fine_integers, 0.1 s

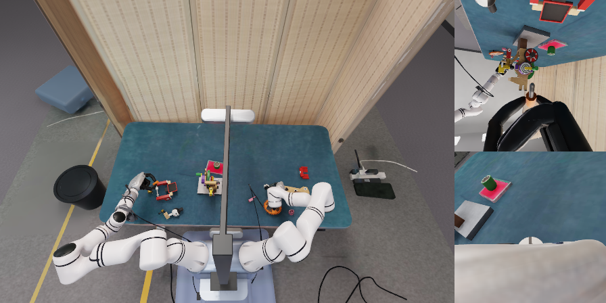R 400 -252 63, 60 64 -48, 46 -77 -44, 34, tips -25 94 123, -43 121 147, -35 73 84, -48 74 69, -61 80 56. L 358 345 214, 28 -90 -34, 94 33 -9, 13, tips 24 94 109, 52 111 135, 44 73 82, 57 75 69, 70 80 55. Camera -156 -2 1303, 54 -1 -84, -1 -100 1
40041,-25185,6306,-22428,-3237,-10464,3387,-2525,9405,12330,-4279,12118,14692,-3489,7346,8386,-4756,7439,6909,-6148,8048,5580,35829,34513,21370,11210,16882,-8901,1304,2410,9430,10912,5197,11136,13468,4445,7323,8228,5732,7510,6855,6988,8038,5454

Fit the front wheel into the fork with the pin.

40482,-23709,6892,-21327,-1902,-9798,0,-2528,9400,12337,-4279,12118,14692,-3489,7346,8386,-4756,7439,6909,-6148,8048,5580,36066,34499,21314,9607,17030,-9964,0,2436,9405,10975,5192,11094,13451,4445,7323,8228,5732,7510,6855,6988,8038,5454
